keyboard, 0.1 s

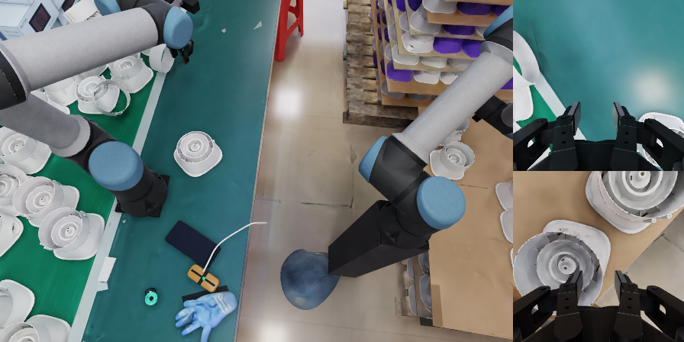R 807 1081 728, 0 100 0, -86 0 -52, 38. L -239 702 719, 0 100 0, 80 1 -60, 38. Camera 1205, 0 91 42, 100 0 0

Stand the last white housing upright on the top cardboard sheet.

R> r4 L> x1
